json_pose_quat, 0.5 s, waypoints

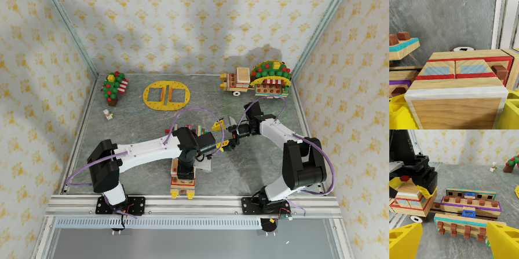R 245 -94 168, -12 96 -25, 99 12 -2, 74. L 126 25 119, -1 0 -100, -100 5 1, 63. Camera -165 3 954, 49 -1 -87, 0 -100 1
{"right": {"position": [0.245, -0.094, 0.168], "rotation": [0.460, -0.530, -0.589, -0.401], "gripper": 0.074}, "left": {"position": [0.126, 0.025, 0.119], "rotation": [0.001, 0.688, -0.726, -0.004], "gripper": 0.063}}

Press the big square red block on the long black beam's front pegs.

{"right": {"rotation": [0.461, -0.529, -0.589, -0.402], "gripper": 0.073}, "left": {"position": [0.126, 0.026, 0.114], "rotation": [-0.004, 0.688, -0.726, -0.016], "gripper": 0.022}}
